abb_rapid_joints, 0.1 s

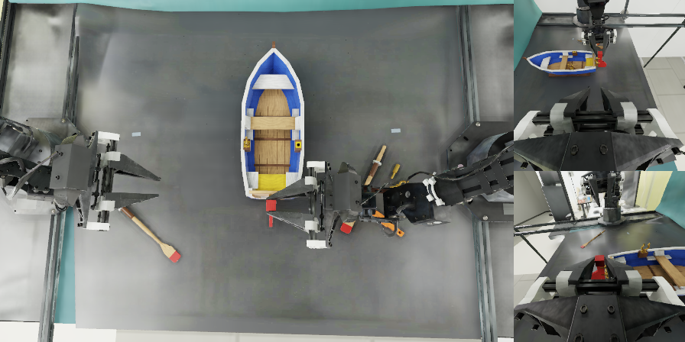R joints 19 15 51 23 -56 -4, -84 -14 101, -1 98 -21, 100 -1 -8, 20. L joints -30 -41 66 66 26 -80, -63 189 177, -3 -85 -53, -100 3 0, 22. Camera -149 -8 816, 18 3 -98, 2 -100 -3
T_ROB_R: MoveAbsJ [19.4,15.4,51.1,22.6,-56.2,-4.5], vmax, fine, tool0;
T_ROB_R: g_MoveTo 20.0;
T_ROB_L: MoveAbsJ [-30.1,-40.9,66.1,66.1,25.6,-79.7], vmax, fine, tool0;
T_ROB_L: g_MoveTo 21.9;

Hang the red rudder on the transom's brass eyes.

T_ROB_R: MoveAbsJ [19.3,15.4,51.1,22.5,-56.2,-4.4], vmax, fine, tool0;
T_ROB_R: g_MoveTo 0.0;
T_ROB_L: g_MoveTo 22.5;
